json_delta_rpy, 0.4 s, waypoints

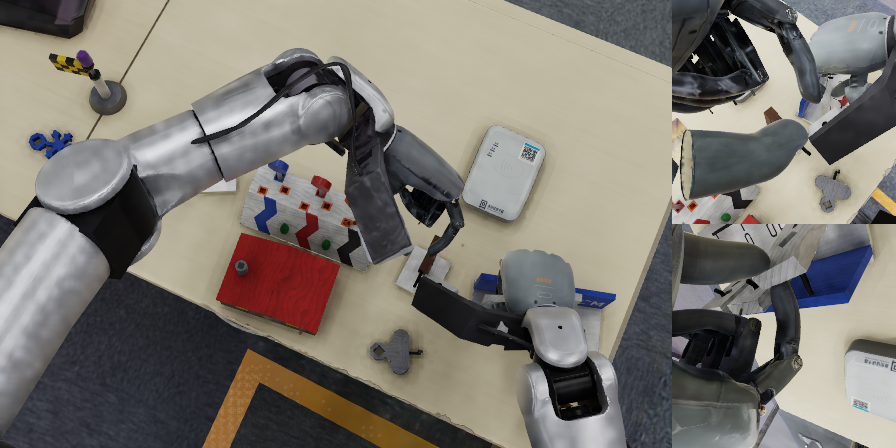R 446 -89 86, -21 -11 -97, 74 63 -23, 3, tips -22 156 33, -9 158 81, -19 121 31, -40 123 35, -59 115 34. L 403 31 270, -66 -22 -72, -46 87 16, 20, tips 45 -120 84, 40 -148 118, 16 -111 61, -1 -116 67, -23 -112 66. Camera 140 -5 1228, 25 13 -96, 47 -88 0

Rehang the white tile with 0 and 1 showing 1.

{"right": {"position": {"x": 11.2, "y": 4.1, "z": 1.2}, "rotation": {"roll": -0.4, "pitch": 1.3, "yaw": 0.0}, "grip": 0.00, "thumb": {"thumb_x": -0.8, "thumb_y": 0.0, "thumb_z": 0.0}, "index": {"index_x": 0.0, "index_y": 0.1, "index_z": 0.0}, "ring": {"ring_x": 0.0, "ring_y": 0.0, "ring_z": -0.1}}, "left": {"position": {"x": 0.0, "y": -0.1, "z": 0.0}, "rotation": {"roll": 0.0, "pitch": 0.0, "yaw": -0.1}, "grip": 0.27, "thumb": {"thumb_x": 0.1, "thumb_y": -0.2, "thumb_z": -0.9}, "index": {"index_x": 0.0, "index_y": 0.4, "index_z": -0.1}}}
